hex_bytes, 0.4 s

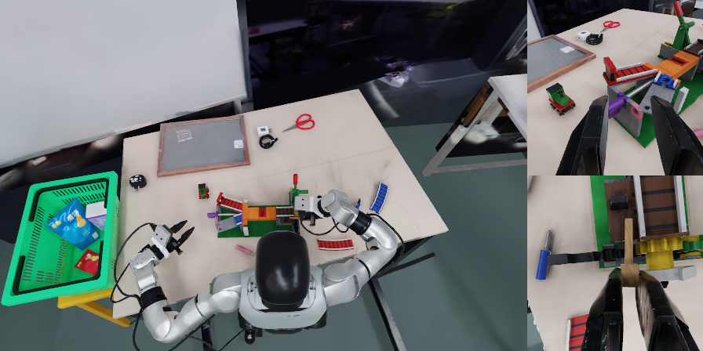R 114 989 417, -48 87 6, 9 -2 100, 11. L -262 920 361, 65 17 74, 76 0 -66, 29. Camera 1095, -2 86 51, 100 2 0

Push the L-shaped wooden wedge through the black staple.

8077E182D769807904FFF800800800800800800A38
